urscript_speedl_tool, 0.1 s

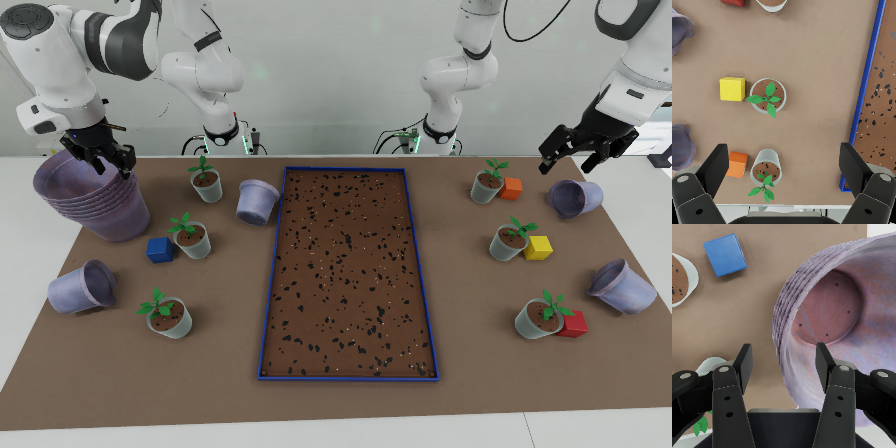R -508 564 547, -15 99 5, -98 -16 12, 55. L 462 462 469, -3 100 1, -100 -3 -7, 88. Camera 802, 2 81 58, 100 -2 0

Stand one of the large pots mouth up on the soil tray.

speedl(in_tool([0.000, -0.003, 0.018, 0.00, 0.00, 0.00]), a=5) # right
rq_move(97) # right
speedl(in_tool([0.000, 0.000, 0.000, 0.00, 0.00, 0.00]), a=5) # left
rq_move(0) # left
